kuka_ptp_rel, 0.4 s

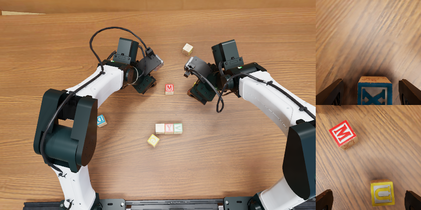R joints 16 105 69 -30 -19 -36, 388 -86 73, 29 41 -87, 83 -56 1, 69. L joints -15 120 77 -22 17 33, 441 77 25, 32 -39 -86, -78 -62 -1, 56. Camera 68 36 788, 33 1 -94, -2 -100 -2

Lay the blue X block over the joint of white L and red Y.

R: GRIP(69.8)
L: PTP_REL {A1 0.06, A2 -0.20, A3 -0.25, A4 0.16, A5 0.09, A6 0.01}
L: GRIP(56.5)
